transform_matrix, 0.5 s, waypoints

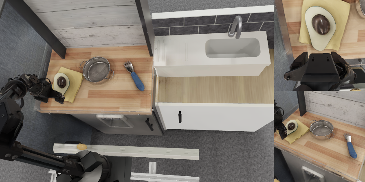R 211 172 43, 1 0 -100, -5 -100 0, 51. Camera 5 -252 700, 34 20 -92, 8 -98 -18
matrix: 0.999 -0.054 0.006 0.211 -0.054 -0.999 0.002 0.172 0.006 -0.002 -1.000 0.043; gripper: 0.051

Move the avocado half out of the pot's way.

matrix: 0.982 -0.187 -0.014 0.228 -0.187 -0.982 -0.012 0.170 -0.011 0.014 -1.000 0.023
